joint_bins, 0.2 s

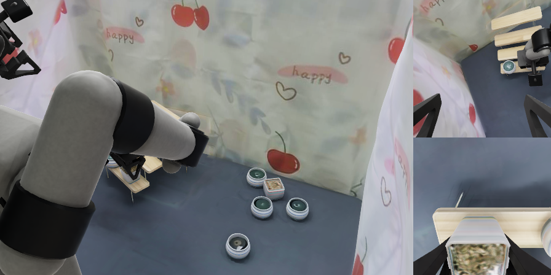R joints -47 -2 -72 -68 -43 -6 -74, 413 139 94, 1 0 -100, 34 94 0, 45. L joints -152 100 -117 -134 89 56 7, 272 257 492, 76 2 -65, -31 -86 -39, 89. Camera -208 -458 818, 71 39 -58, 48 -88 0

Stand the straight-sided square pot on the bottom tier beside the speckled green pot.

128 128 128 128 128 128 128 0 128 128 128 128 128 128 128 254
